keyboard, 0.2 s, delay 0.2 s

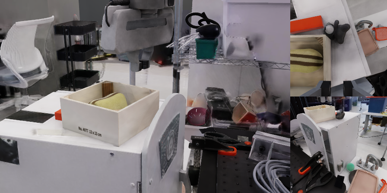R -10 141 601, -1 100 -2, 55 2 84, 16. Camera 242, 0 33 94, 100 0 0

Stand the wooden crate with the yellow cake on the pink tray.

> a2 f3 s8 q1 z4
